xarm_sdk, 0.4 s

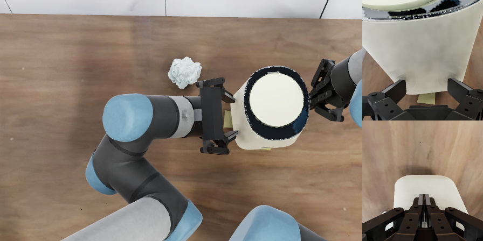R 388 -285 145, 10 39 -91, -99 6 -8, 1. L 385 -132 123, 20 -71 -67, -94 5 -34, 62. Camera -5 18 1087, 38 -5 -92, -12 -99 0
right.set_servo_cartesian([388.1, -285.4, 144.9, -174.9, 23.5, -91.5])
right.set_gripper_position(12)
left.set_servo_cartesian([384.9, -132.4, 122.8, -153.3, -41.0, -111.4])
left.set_gripper_position(622)

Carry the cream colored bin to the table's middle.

right.set_servo_cartesian([374.3, -256.2, 145.0, -174.6, 23.7, -94.7])
right.set_gripper_position(2)
left.set_servo_cartesian([380.0, -109.5, 128.0, -152.9, -41.2, -115.5])
left.set_gripper_position(620)
